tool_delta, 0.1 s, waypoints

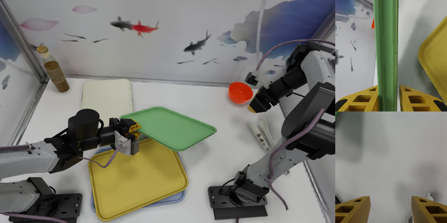R 354 530 417, -42 91 3, 58 24 78, 41. L -53 573 321, 83 33 44, -1 81 -58, 16. Camera 707, 7 82 57, 100 -9 0

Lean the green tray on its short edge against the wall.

R534481516499499499499 L515492486508503540484
